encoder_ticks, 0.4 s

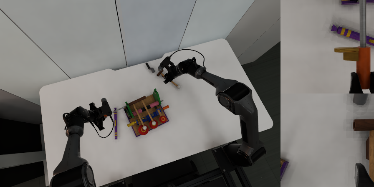R joints 7 142 -103 8 42 -24, 506 -167 63, 25 17 -95, 52 -85 -1, 31. L joints -5 118 -73 -18 48 96, 386 261 101, 7 -26 -96, -99 -11 -4, 15. Camera 197 119 916, 29 -10 -95, -33 -94 0
2127,3669,880,2140,2522,1773,31,1990,3393,1218,1840,2598,3137,15

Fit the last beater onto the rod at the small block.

2114,3686,866,2147,2512,1753,31,1990,3393,1218,1840,2598,3137,0
